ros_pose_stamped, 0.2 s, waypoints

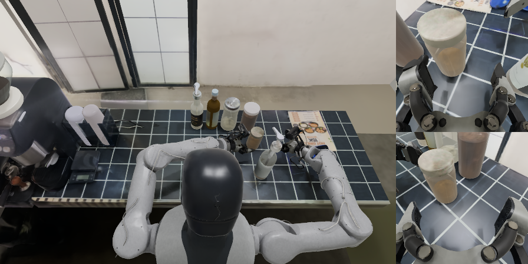R 515 -401 127, 70 65 -29, 68 -73 -1, 120. L 502 -255 98, 35 -88 -33, -93 -37 0, 89. Camera -135 33 1117, 57 -1 -82, 0 -100 1
right_pose: {position: {x: 0.5155, y: -0.4007, z: 0.1273}, orientation: {x: -0.747, y: -0.293, z: -0.554, w: 0.220}}
right_gripper: {position: 0.1197}
left_pose: {position: {x: 0.5020, y: -0.2546, z: 0.0978}, orientation: {x: 0.673, y: -0.457, z: 0.480, w: 0.326}}
left_gripper: {position: 0.0893}

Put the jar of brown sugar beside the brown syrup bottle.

right_pose: {position: {x: 0.5121, y: -0.3911, z: 0.1269}, orientation: {x: -0.748, y: -0.306, z: -0.545, w: 0.224}}
right_gripper: {position: 0.1206}
left_pose: {position: {x: 0.4773, y: -0.2425, z: 0.1040}, orientation: {x: 0.633, y: -0.495, z: 0.467, w: 0.370}}
